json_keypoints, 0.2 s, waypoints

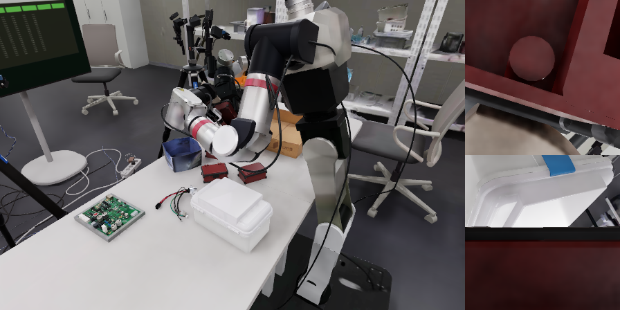R 258 57 291, -51 66 -54, -85 -31 42, 73. L 322 92 359, 26 -95 -17, 64 30 -71, 45. Camera -332 924 745, 46 -71 -53, -84 -54 0
{"right": {"points": [319.4, -22.1, 356.3, 297.2, 72.1, 271.5, 218.0, 42.9, 310.9]}, "left": {"points": [291.0, 205.6, 379.5, 343.3, 101.3, 336.3, 301.6, 81.7, 382.4]}}

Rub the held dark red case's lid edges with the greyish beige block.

{"right": {"points": [319.7, -22.2, 355.4, 280.1, 65.7, 279.4, 235.8, 49.4, 301.3]}, "left": {"points": [306.5, 211.8, 369.2, 346.8, 101.1, 344.5, 334.0, 95.1, 358.6]}}
